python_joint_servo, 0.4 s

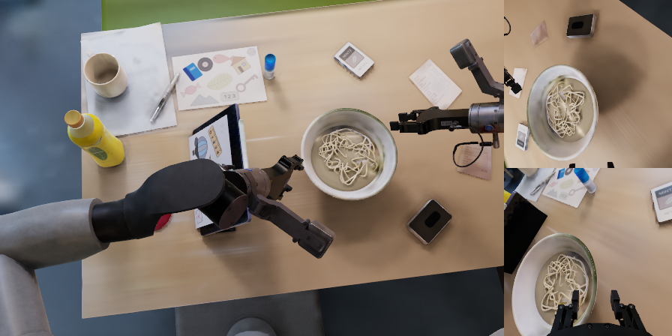R joints 35 66 -35 -64 45 42 71, 460 -378 133, 30 70 -64, 53 -69 -50, 41. L joints -70 23 81 -110 5 39 -55, 357 -123 175, 23 -54 -81, -66 53 -54, 41. Camera 163 -24 965, 27 -3 -96, -12 -99 0
right.servo_j([0.604, 1.145, -0.603, -1.118, 0.784, 0.736, 1.238])
right.gripper.move(0.041)
left.servo_j([-1.226, 0.405, 1.410, -1.924, 0.090, 0.675, -0.953])
left.gripper.move(0.041)

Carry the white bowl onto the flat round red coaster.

right.servo_j([0.632, 1.164, -0.664, -1.123, 0.838, 0.720, 1.213])
right.gripper.move(0.040)
left.servo_j([-1.294, 0.231, 1.537, -1.775, 0.157, 0.570, -1.000])
left.gripper.move(0.040)
